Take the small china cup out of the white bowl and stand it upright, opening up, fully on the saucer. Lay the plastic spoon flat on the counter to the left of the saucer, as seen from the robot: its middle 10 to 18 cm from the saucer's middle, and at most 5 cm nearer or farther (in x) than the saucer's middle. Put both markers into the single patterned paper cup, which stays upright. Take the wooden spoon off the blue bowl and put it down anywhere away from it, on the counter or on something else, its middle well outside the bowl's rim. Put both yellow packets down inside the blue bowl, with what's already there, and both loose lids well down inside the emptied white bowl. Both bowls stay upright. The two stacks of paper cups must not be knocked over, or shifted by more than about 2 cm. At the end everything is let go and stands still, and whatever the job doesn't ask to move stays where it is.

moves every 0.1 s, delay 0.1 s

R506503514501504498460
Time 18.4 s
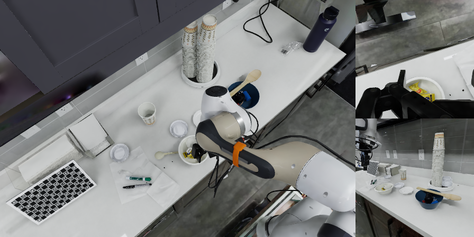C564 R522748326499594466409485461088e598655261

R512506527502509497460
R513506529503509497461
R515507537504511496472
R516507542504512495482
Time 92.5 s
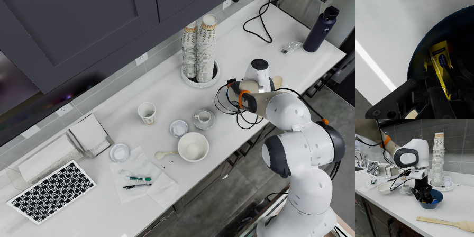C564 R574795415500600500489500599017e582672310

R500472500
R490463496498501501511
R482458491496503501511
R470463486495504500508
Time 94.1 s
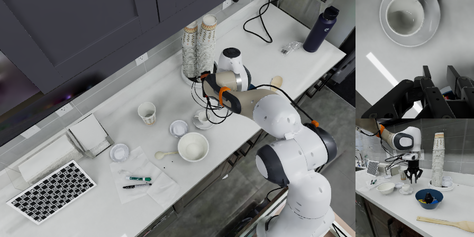C564 R538778408496600492498508600028e575671306

R462500491495507497500
R458500490495508498500
R466500491496507498500
R465500491496507497500
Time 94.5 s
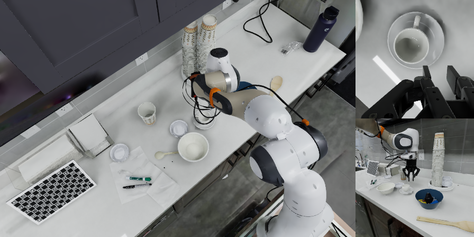C564 R524778405496599488502512599028e570674308

R463501491495508497500
R458501491495508497500
R465501493496507497500
R464503493496507497500
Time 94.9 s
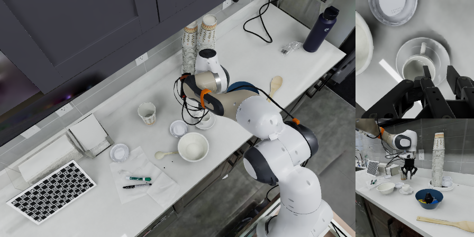C564 R513778403495599485506515599028e566677310

R464504492495507497500
R464504492495507497500
R467503493496507497500
R477502496497506496500
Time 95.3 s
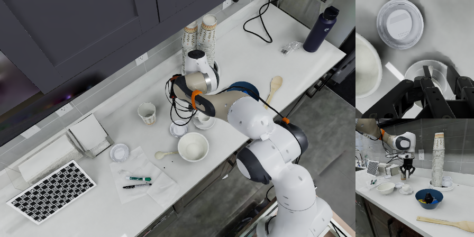C564 R503780401494598482509519598028e562680311

R482501496497506496500
R484501496497505497500
R485500496498505497500
R487500496498505497500
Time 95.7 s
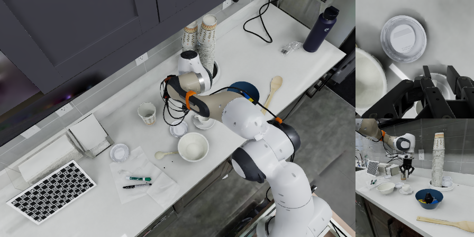C564 R496781400494598480511521597028e559684313

R488500495498505496500
R490500495498505496500
R490500495498504497500
R490500495498504497500
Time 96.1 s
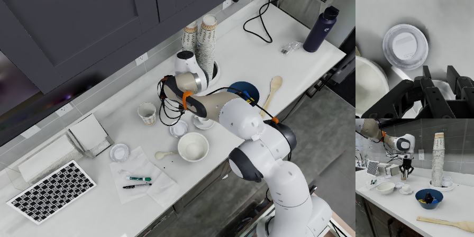C564 R493781400494598479513521597028e557686314

R492500495498504497500
R495499496499504497500
R498499496499504497500
R500498496499504496500
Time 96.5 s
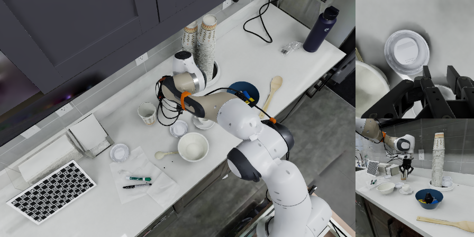C564 R491782400494598479513522597028e556687315

R500498496499504496500
R500498496499503497500
R501498497499502497500
R502499499500502497500
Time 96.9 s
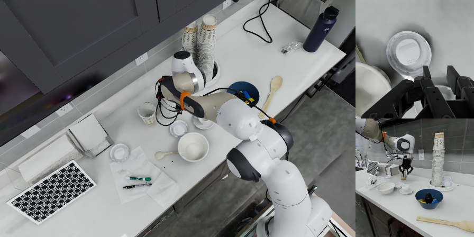C564 R490781398495597478515523596028e556688315

R503500501
R503501501
R503501501
R502500501
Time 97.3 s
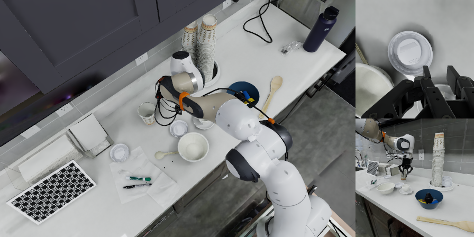C564 R490781398496597478517523596028e555688315

R502500501
hold
hold
hold
hold
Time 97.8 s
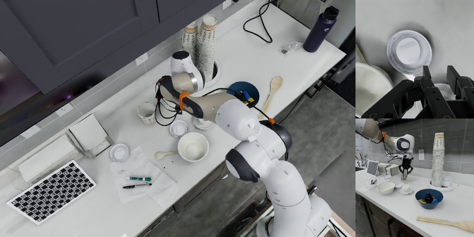C564 R490781399496597478517522596028e555688315

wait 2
R500514496
R500529493
R500530493
R499539492
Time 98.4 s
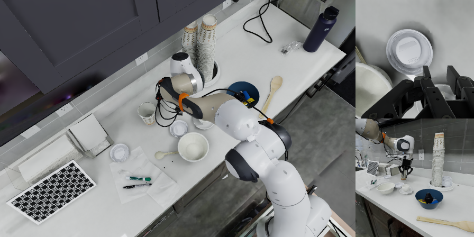C564 R491784398498597477517523596028e555689315

R498543491
R498534492
R498531492
R498528492501500503500
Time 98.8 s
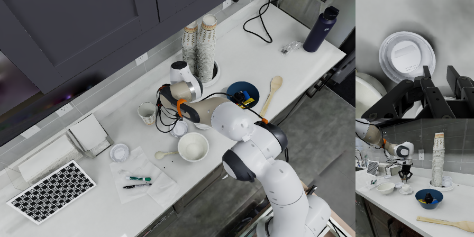C564 R491795396499597477518523596028e553691315

R497522493501500504500
R497519493501500504500
R497512494500500504500
R496506495500499504500
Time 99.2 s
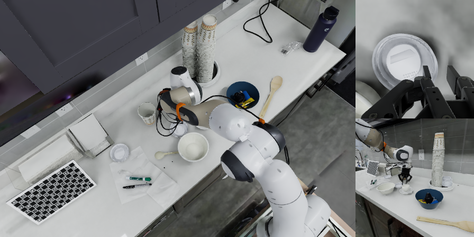C564 R491802395500597478518522596028e552692316

R496503496500499504500
R496502497500499504500
R496502497500500504472
R496502497500500504472
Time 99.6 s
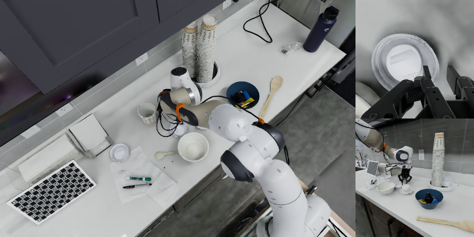C564 R491803394500597478518522596027e552693316

R496502497500500504476
R498501497500499504486
R500499497500499503493
R501499497500500502494
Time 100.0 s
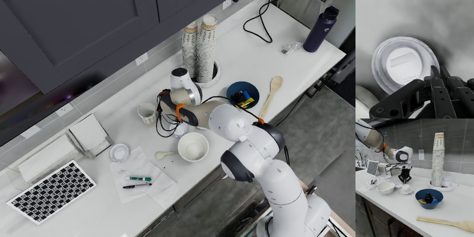C564 R490803394497598478517522596006e552692315

R501500497499500501494
R501500497
hold
hold
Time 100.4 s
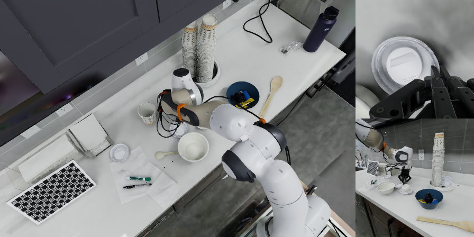C564 R490803394496597478516522596006e553691315

hold
R500484500
R500469500
R502447500499500498495
R503428500497500497495
R510428497496500496495
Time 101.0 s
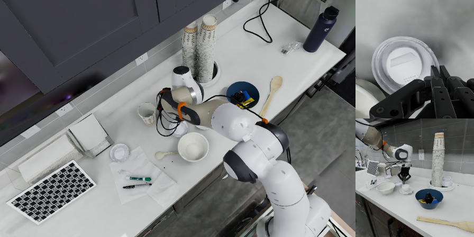C564 R490796393495597477516523596006e554689314

R517436496497501495495
R524459485498501494495
R529478475499501494495
R531491467499501493495
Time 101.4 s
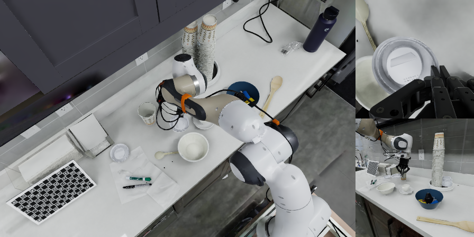C564 R492779390495596473515527595006e558682310

R533498460501501494495
R531501460503501496495
R529501462505502497495
R527500466505502498495
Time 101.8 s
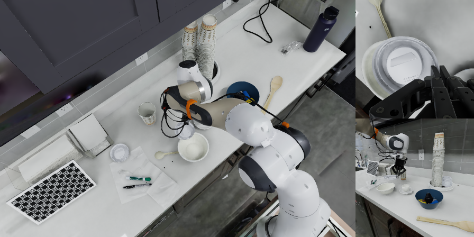C564 R499779378497596471515529595006e563674303

R522497477505502497495
R519496483505502498495
R516496488505502498495
R514497491505502498495
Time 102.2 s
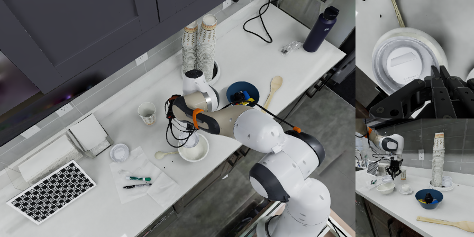C564 R503780370496596473515528595006e568668297

R512497493505502497495
R510497496505502497495
R509497497505502497495
R509496498505502497495
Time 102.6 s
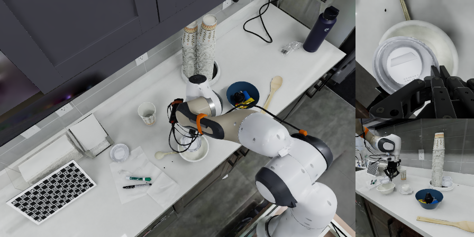C564 R506781366495596474514526595006e571665294

R509496499504502498495
R508495501504502498495
R506494504504502497495
R504494506504502497495
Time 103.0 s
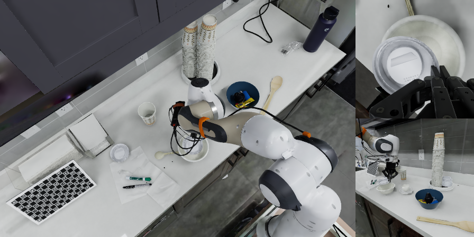C564 R507782364494597475514526596006e572664292

R503494507504502497495
R503494508504502497495
R503494509503502497495
R502495507503502497495
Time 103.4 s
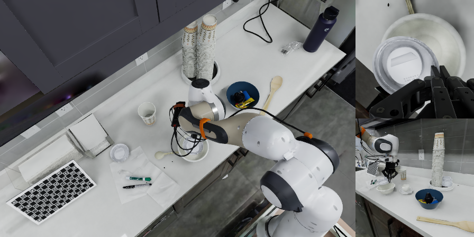C564 R508781364495597476515524596006e573664291

R501496506
R499498504
R499499503
R499500503
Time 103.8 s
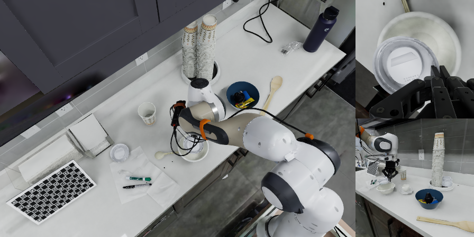C564 R508780365497598478517522596006e573663290

R499500502
R499501502
hold
hold
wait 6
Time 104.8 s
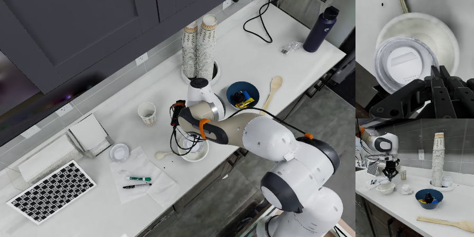C564 R508780365497598479517522596006e572664291

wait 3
R502510497
R504522496
R504532496
R503539497
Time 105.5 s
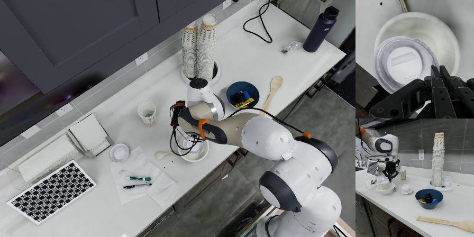C564 R509784365498598478517522596006e571665292

R501536497
R499531497
R498522497500499504495
R497515496499499504495
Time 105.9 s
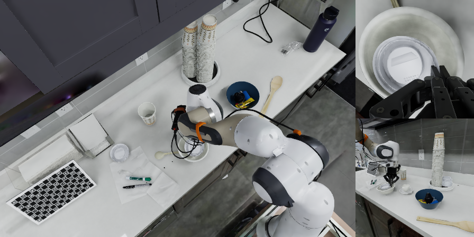C564 R510793365500598478518521596006e568667295

R496508496499499505495
R496504496500499505495
R496502497500500505514
R497501497500500504507
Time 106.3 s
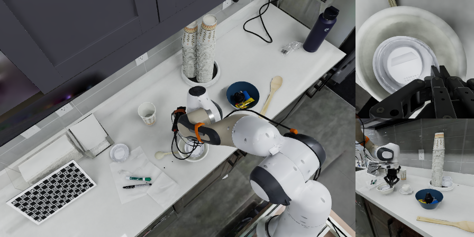C564 R510795365500598478518522596006e567668296

R497501496500500504506
R497501496500500504500
R498501496500500504500
R500501496
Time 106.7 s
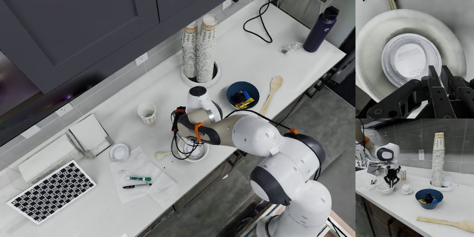C564 R509796365498598478517522596012e567668296

R501499497
R502497498
R501496498
R500496499
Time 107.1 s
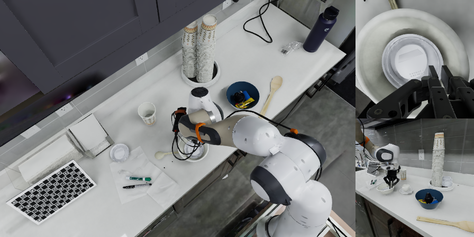C564 R509796365496597478517522596012e568667296

R500498499
R500487499
R500475500
R497468498501498499520
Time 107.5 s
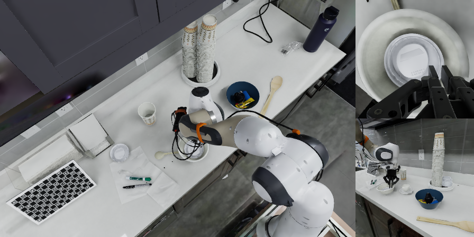C564 R509794365495598478517522596012e569666294

R494465496502495499520
R482471491505492498517
R472480488507489497507
R473489487506490496500
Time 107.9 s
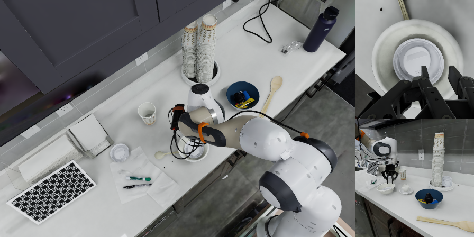C564 R505785364493598482512519597033e572664291

R469497487507490496500
R465501490509490496500
R464503492510490496500
R461504491511490495500
